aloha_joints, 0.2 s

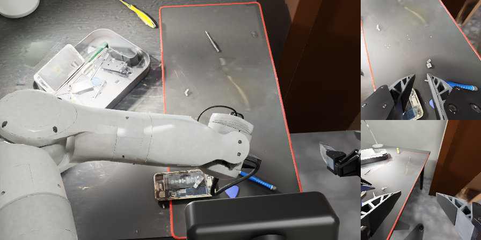R joints -117 -79 122 -134 -2 49 48, 354 -291 130, 78 24 -58, 29 -96 -2, 80. L joints 10 -72 19 -103 -133 13 64, 379 -56 43, 37 -15 -92, -40 -92 -1, 27. Camera -38 73 910, 52 -3 -86, -6 -100 0
[0.166, -1.262, 0.336, -1.801, -2.322, 0.231, 1.116, 0.34, -2.049, -1.379, 2.137, -2.339, -0.039, 0.855, 0.841, 1.00]

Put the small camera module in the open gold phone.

[0.177, -1.283, 0.326, -1.781, -2.333, 0.203, 1.134, 0.35, -2.049, -1.379, 2.137, -2.339, -0.039, 0.855, 0.841, 1.00]
